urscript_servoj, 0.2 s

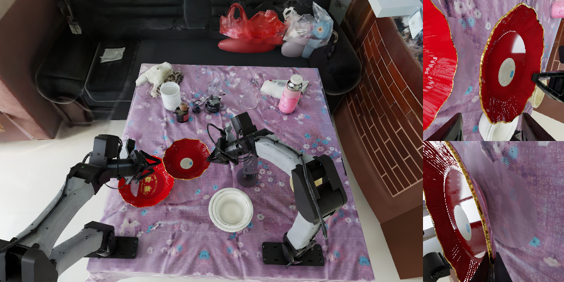R joints 28 99 66 -28 -42 41, 292 -24 132, -1 76 -65, -2 -65 -76, 2. L joints -11 56 38 -32 35 -54, 237 166 168, 41 -66 -63, 31 -55 78, 46. Camera -155 -43 948, 54 2 -84, 4 -100 0
servoj([0.4971, 1.7230, 1.1449, -0.4942, -0.7343, 0.7124]) # right
rq_move(250) # right
servoj([-0.1979, 0.9808, 0.6679, -0.5614, 0.6060, -0.9473]) # left
rq_move(134) # left

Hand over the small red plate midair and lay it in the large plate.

servoj([0.4974, 1.7133, 1.1511, -0.4954, -0.7494, 0.7107]) # right
rq_move(255) # right
servoj([-0.2043, 0.9940, 0.6572, -0.5631, 0.6117, -0.9632]) # left
rq_move(135) # left
